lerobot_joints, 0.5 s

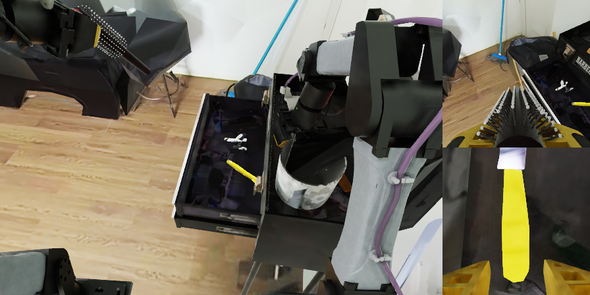R joints 2 121 85 -55 -8 -9, 384 -192 21, -2 14 -99, 20 -97 -15, 38. L joints 8 70 74 -41 30 27, 349 197 329, 76 -40 -51, -51 -85 -9, 13. Camera -81 -46 571, 62 4 -78, 6 -100 0
{"right_j1.pos": 2.3, "right_j2.pos": 121.3, "right_j3.pos": 84.9, "right_j4.pos": -54.7, "right_j5.pos": -8.3, "right_j6.pos": -9.5, "right_grip.pos": 41, "left_j1.pos": 8.2, "left_j2.pos": 69.6, "left_j3.pos": 74.5, "left_j4.pos": -41.4, "left_j5.pos": 30.4, "left_j6.pos": 26.8, "left_grip.pos": 14}

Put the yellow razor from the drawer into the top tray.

{"right_j1.pos": 1.8, "right_j2.pos": 122.9, "right_j3.pos": 101.2, "right_j4.pos": -74.7, "right_j5.pos": -4.3, "right_j6.pos": -11.5, "right_grip.pos": 53, "left_j1.pos": 8.2, "left_j2.pos": 69.6, "left_j3.pos": 74.5, "left_j4.pos": -41.4, "left_j5.pos": 30.4, "left_j6.pos": 26.8, "left_grip.pos": 0}
